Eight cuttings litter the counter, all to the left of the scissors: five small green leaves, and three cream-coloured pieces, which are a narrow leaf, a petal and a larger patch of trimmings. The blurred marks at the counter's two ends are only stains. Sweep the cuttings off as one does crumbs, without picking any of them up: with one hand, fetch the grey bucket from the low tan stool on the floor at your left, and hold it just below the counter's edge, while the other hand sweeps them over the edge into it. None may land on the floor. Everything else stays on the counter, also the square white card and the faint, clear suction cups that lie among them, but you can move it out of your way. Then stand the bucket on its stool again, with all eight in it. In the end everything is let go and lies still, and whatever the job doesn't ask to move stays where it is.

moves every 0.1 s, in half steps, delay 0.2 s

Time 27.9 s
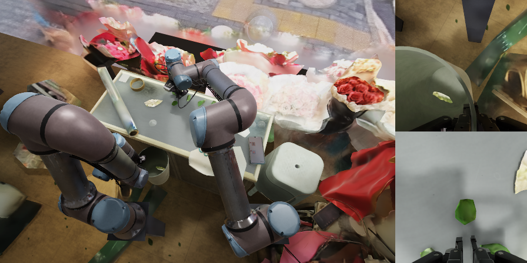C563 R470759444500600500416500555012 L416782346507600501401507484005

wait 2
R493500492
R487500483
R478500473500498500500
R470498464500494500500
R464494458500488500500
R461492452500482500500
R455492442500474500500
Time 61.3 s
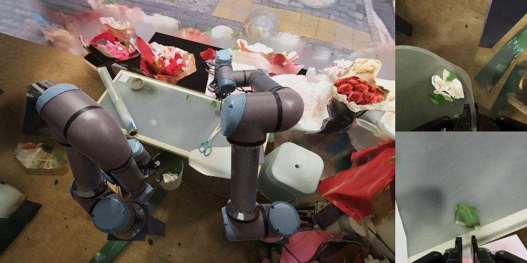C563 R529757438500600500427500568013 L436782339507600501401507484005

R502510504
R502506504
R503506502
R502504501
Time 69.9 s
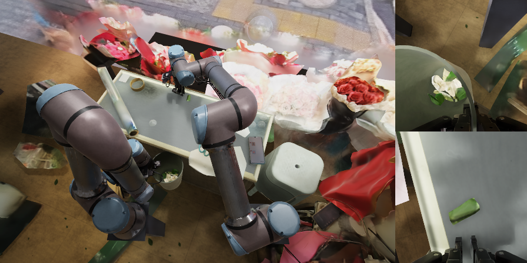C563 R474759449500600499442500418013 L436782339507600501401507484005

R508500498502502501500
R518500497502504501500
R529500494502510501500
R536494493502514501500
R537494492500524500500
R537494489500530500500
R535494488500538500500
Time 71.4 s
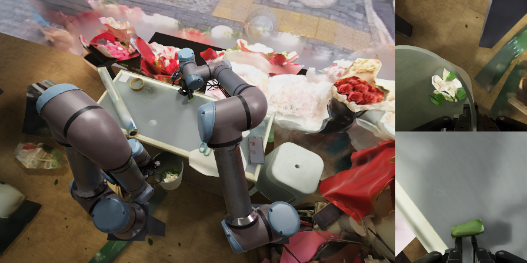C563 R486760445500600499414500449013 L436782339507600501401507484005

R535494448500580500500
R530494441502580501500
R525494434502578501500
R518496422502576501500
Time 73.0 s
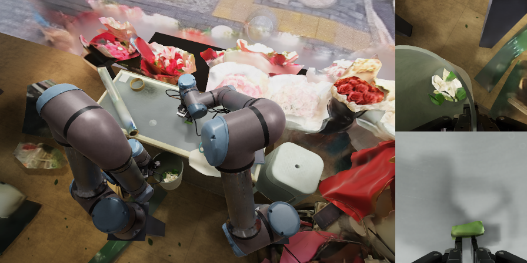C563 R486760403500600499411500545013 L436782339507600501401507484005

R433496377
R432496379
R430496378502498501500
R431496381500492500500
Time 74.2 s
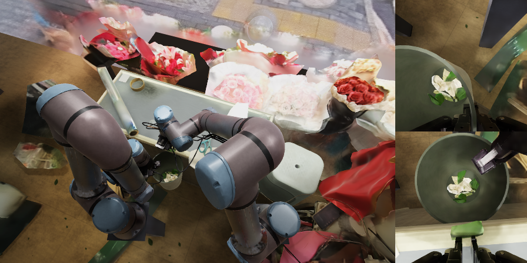C563 R464760363500600499409500542013 L436782339507600501401507484005

R489496475
R494496487
R495498493
R498498496
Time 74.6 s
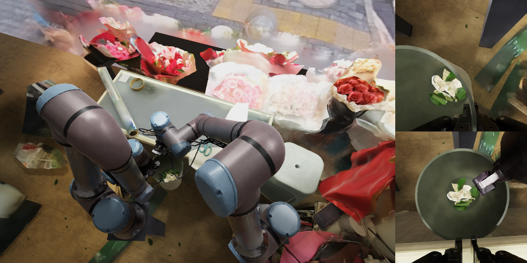C563 R462759357500600500409500541013 L436782339507600501401507484005

hold
hold
hold
hold
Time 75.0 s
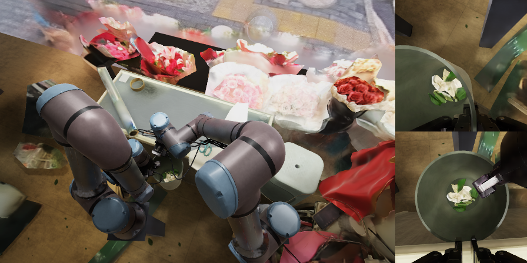C563 R461759357500600500409500541013 L436782339507600501401507484005

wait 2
R503492506 L490502501
R505486515 L479502504
R509468533 L448504509
R512452551 L421506512
R505444570500498500500 L385510518
R496442586500496500500 L355512522
R477454595500494500500 L334516523
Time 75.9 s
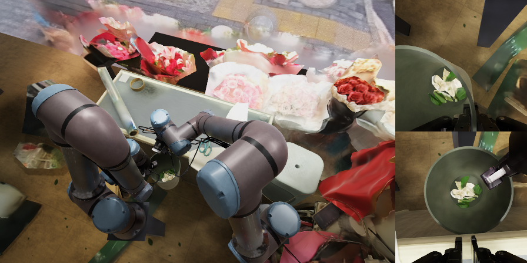C563 R462756360500600500409500541013 L431782340507600501401507485005

R460466600500492500500 L319520524
R446482600498492499505 L311526522
R437492600498490499505 L305532520500498500495
R432498601498490499508 L301540516500496500495
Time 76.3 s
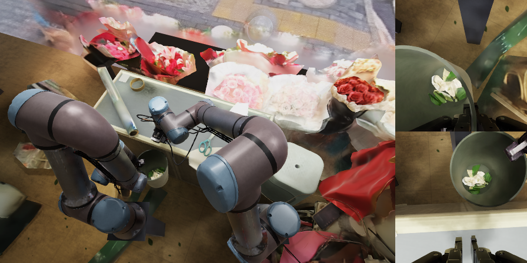C563 R460750371500600500408499539013 L412784343507600501401507485005

R428500599498490499508 L297546511500494500495
R426502598500490500507 L295556505501490498495
R426504598500490500505 L294566500500488500495
R425504597500490500505 L292574494500486500495
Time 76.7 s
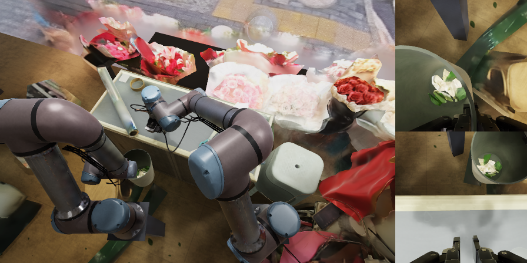C563 R452749383500600500407500536019 L389788346507600501402507483005

R425504597500490500500 L292580492500486500495
R429508590498490499505 L291584489500486500495
R433510586498490499500 L291586489500486500495
R449518563498492499500 L292586487500486500495
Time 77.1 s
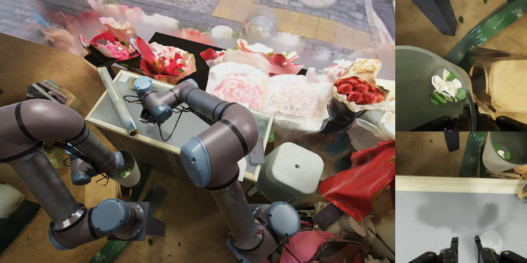C563 R442748396500600500405500531024 L361798346507600502403507477005

R465524544 L292586487500484500495
R479522525 L294586488500484500495
R488518512 L294586488500484500495
R495512504 L294588488500484500495
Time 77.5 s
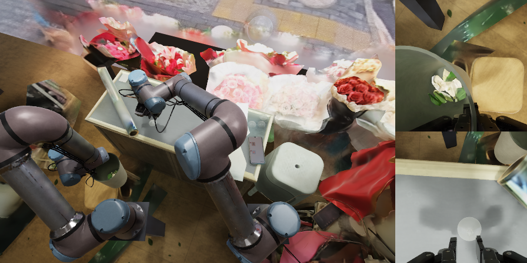C563 R436750403500600500404500529027 L339807345506600502404507472005

R497508501 L294588488500484500495
R500506500 L301588488500486500495
L308588487500486500495
L342600489498488499495
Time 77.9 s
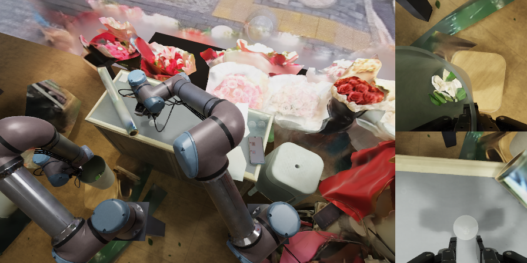C563 R435751404500600500404500528027 L314817344506600503406507466005

L373612491498490499495
L418620494498494499495
L450624494
L474610497
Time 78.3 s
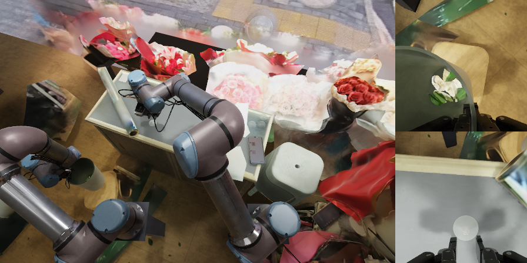C563 R435752404500600500404500528027 L294829343506600503408507461005

L488594497
L494576499
L498562499
L498550499
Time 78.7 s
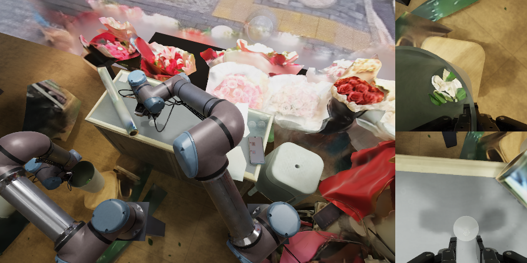C563 R435752404500600499404500528027 L290842343507600502409507460005

L499542497
L499528497
L499518497
L498510499
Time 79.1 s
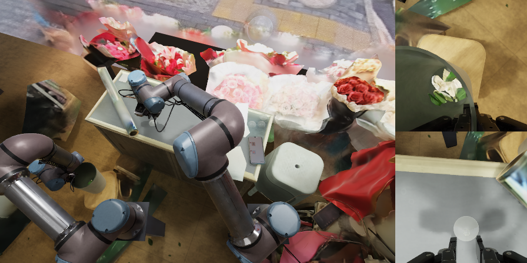C563 R436752404500600499404500528027 L290848343507600502409507460005

L501508498
L501506498
L501504498
hold
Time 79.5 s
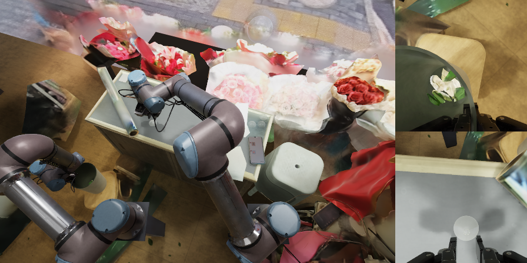C563 R436752404500600500404500528027 L289850343506600502409507460005

hold
hold
R498506496 L503502499500500500540
R496512491 L503502499500500500540
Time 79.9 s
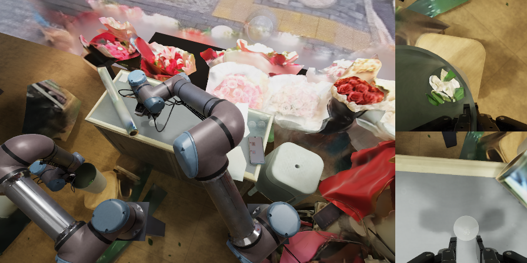C563 R436752404500600500404500528027 L289850343506600502409507460005

R494524483 L503502499500500500540
R493536473 L503500499501500498540
R492538474 L500486500500500500528
R493538480 L500476500500500500513
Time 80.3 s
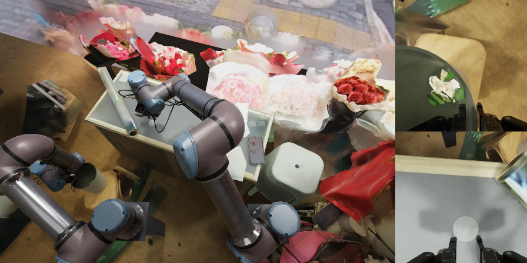C563 R435752404500600500404500528027 L289851343506600502409507460024

R496532486500500500478 L500442500
R499526490500500500478 L496412502
R500520493500500500478 L497380501
R500516496 L497356501
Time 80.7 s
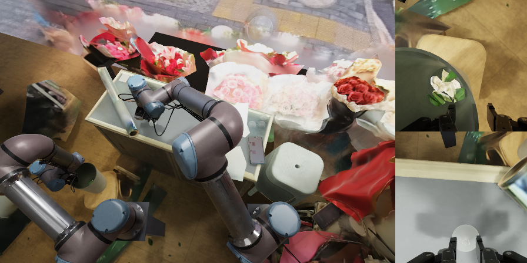C563 R434756402500600500404500528027 L290848343507600502409507460045

R500512496498500499489 L497356501
R500508496 L497362501
R500506496 L497388501
R500506496 L498414499
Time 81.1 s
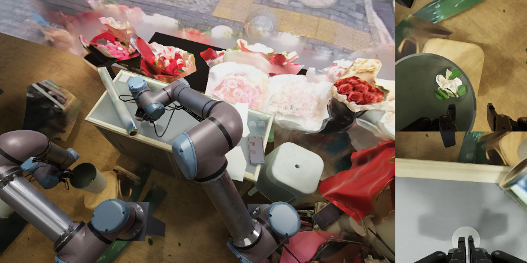C563 R434757401500600500404499528005 L290833343507600502409507460045

R499504497 L500442500
R499504497 L500464500
L498480499
L497488501
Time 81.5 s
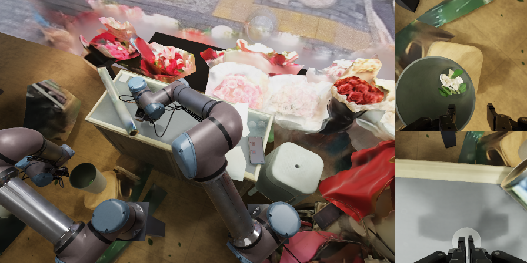C563 R434758401500600500404500528005 L290822343507600502409507460045

L497492501
L497494501
hold
hold
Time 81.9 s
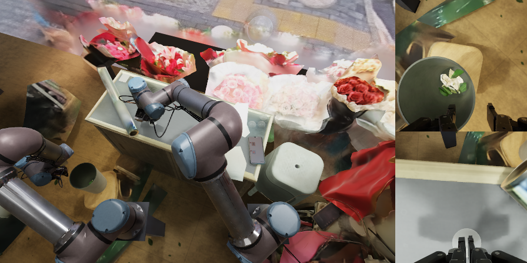C563 R434758401500600499404500528005 L290821343507600502409507460045

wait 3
R500488500 L502490501
R500478500 L502480501
R513454505 L502446504
R524430510 L506416506
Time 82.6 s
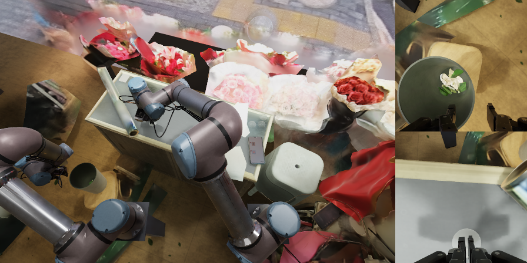C563 R434758401500600499404500528005 L289820343506600502409507460045

R567434528 L508368510499500502507
R606446544 L511332513500500504507
R633470550 L513298514500500504511
R648486556 L514276515500500504511
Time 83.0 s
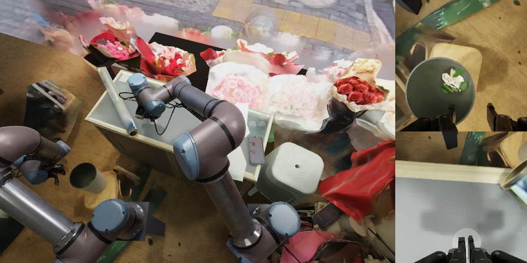C563 R437752402500600499404500528005 L290810343506600502409507460045

R622514546 L522264522498500503509
R593538536 L528258528497500505508
R559546523 L542260543497500505509
R534546513 L554264555497498505509
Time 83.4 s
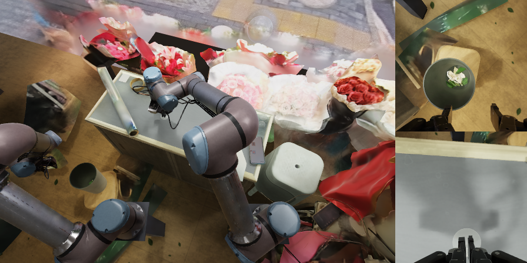C563 R453751407500600499404500528005 L291785346504600502409505460055

R518536508 L573278577498498503510
R511530504 L588290595498498503509
R507518504500500500522 L609316619500496504510
R505512503500500500522 L625340638500496504508
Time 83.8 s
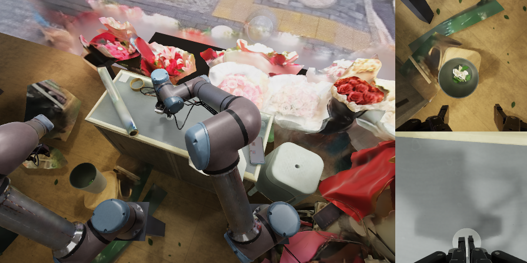C563 R458756409500600499404500528005 L298753353502600500409502459064

R503506502500500500522 L641374654500496504508
R503500502500500500522 L653402666499494502507
R502490501500500500511 L662432675499494502506
R502478501 L666456680500494500505
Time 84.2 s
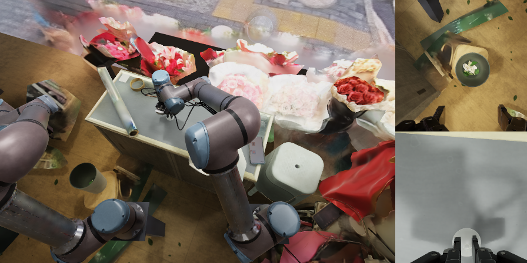C563 R459757409500600500404500528022 L311737368501600500409501458072

R503446502 L669478682500494500505
R503414502 L670494685
R521380500 L672506686500494500505
R540358495 L673512687500494500505
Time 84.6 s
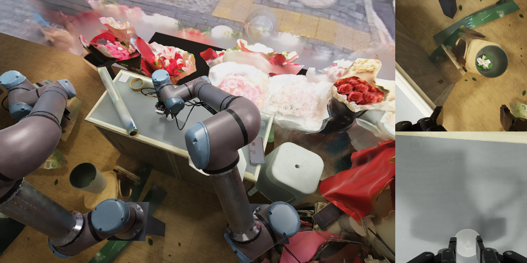C563 R459755409500600499404500528028 L333730392500600500411500455078

R583356486 L674516685500494500505
R620362477 L674516685500494500500
R654376467 L663516674
R677386462 L652516663500494500500
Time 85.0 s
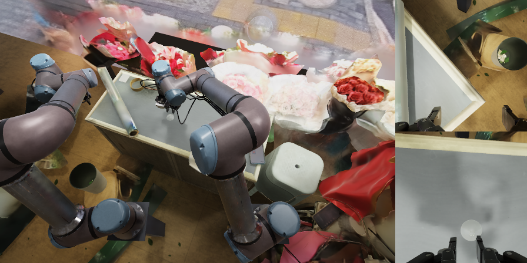C563 R463741408500600499404500528028 L350731411500600500412500453082

R689394458 L632514639
R696398457 L613514619
R689406458 L585510589
R679412459 L564508565
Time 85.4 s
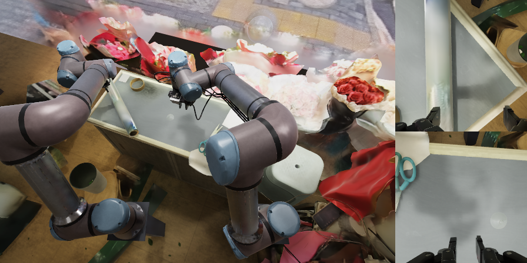C563 R483727404500600499404500528028 L368732431500600500413500451084

R655424465 L540506542
R632436468 L525506524
R600450475 L515506514
R576462482 L509504508
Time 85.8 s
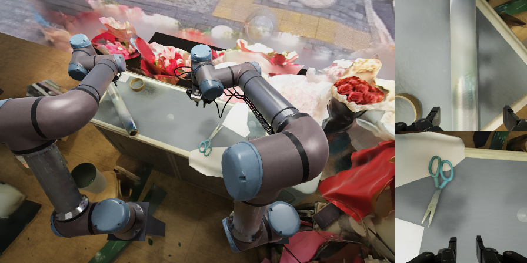C563 R504716400500600499404500528028 L376733440500600500413500450084

R548476489 L507504504
R531484495 L505504503
R518490497 L503504502
R510494499
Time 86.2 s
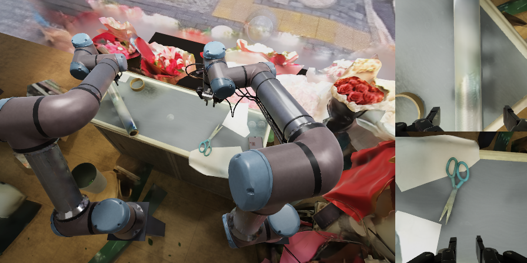C563 R514712397500600499404500528028 L378733441500600500413500450084

R507496500
R504496500
R503496499
R502498501
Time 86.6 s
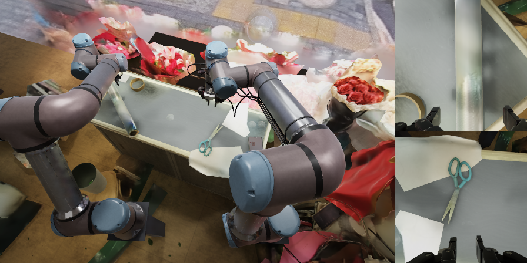C563 R515711397500600499404500528028 L378734441500600500413500450084

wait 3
L498508499
L498518499
L498546499
L498572499
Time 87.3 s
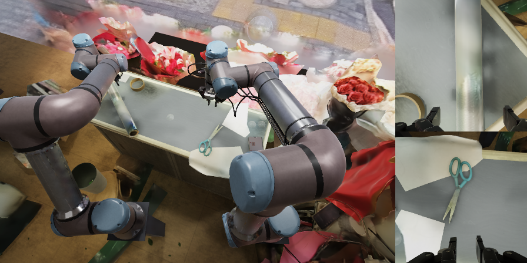C563 R516711397500600500404500528028 L378734441500600500413500450084

L498594499
L498608499
L498608499498500499495
L499606497498500499495
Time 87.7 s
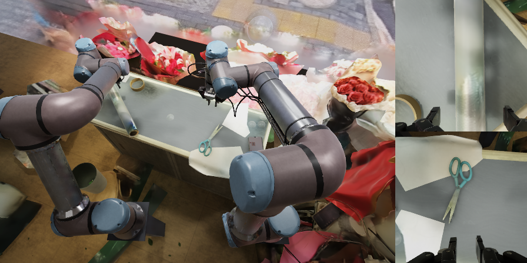C563 R516711397500600500404500528028 L378741442500600501413500450084

L499586497498500499493
L499568497
L499544497500500500460
L499526497500500500460
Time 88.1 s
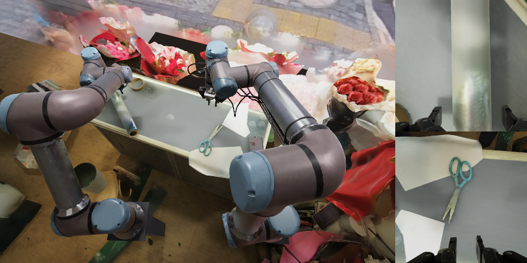C563 R516711397500600500404500528028 L378753442500600500413500450080

L499514497500500500460
L499508497500500500460
L499504497500500500471
L499504497500500500479
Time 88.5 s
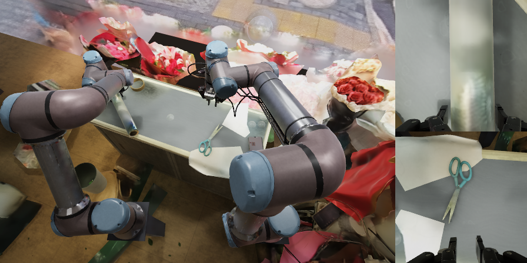C563 R516711397500600500404500528028 L378756442500600500413500450060

L499504497500500500479
L499504497499500502479
L499504497
L499504497
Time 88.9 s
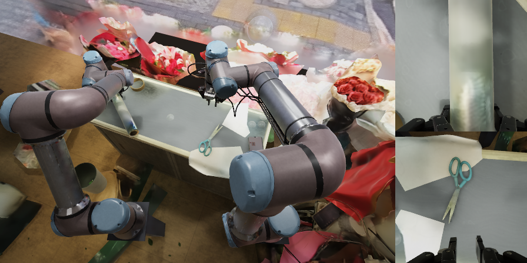C563 R516711397500600500404500528028 L378756442500600501413501451056

L499504497
L500504496
L500504496
L500504496
L500504496
L500504496
L500504496
L500492496
L500482496
L508454491498496499490
L515428486498492499490
L544424468501482498490
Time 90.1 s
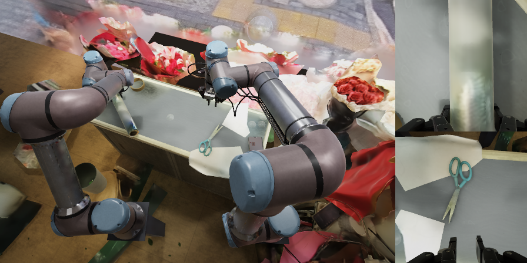C563 R516711397500600500404500528028 L378756441500600500413500450056

L570432448500472500490
L597454425500460500490
L616472408500452500490
L629482399500448500490
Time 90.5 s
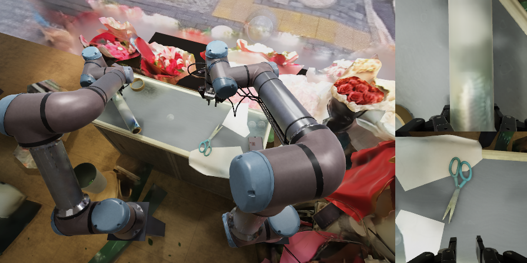C563 R516711397500600500404500528028 L382748438500600500417500445056

L636488394500446500490
L640492392500444500490
L641494390500444500490
L641496390500442500490
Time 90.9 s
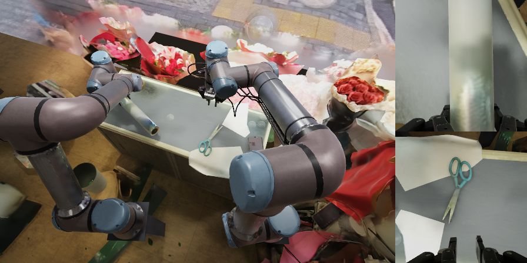C563 R516711397500600500404500528028 L397746427500600499430500429056

L641496390500442500490
L632504397500446500490
L625510401500450500490
L592532426500462500490
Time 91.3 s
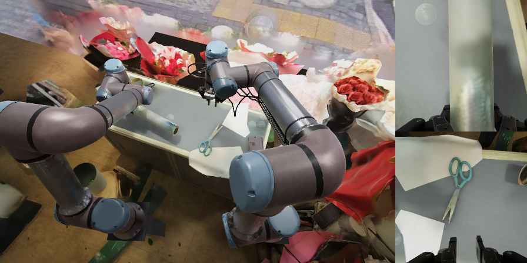C563 R516711397500600500404500528028 L414745414500600499449499414056

L563552449500474500490
L536556470502486501490
L518554485502492501490
L508548491
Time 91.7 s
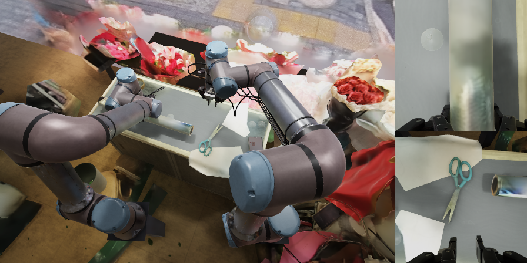C563 R516711397500600500404500528028 L427749404500600500465500406056

L503540495
L502528497
L501518498
L501510498
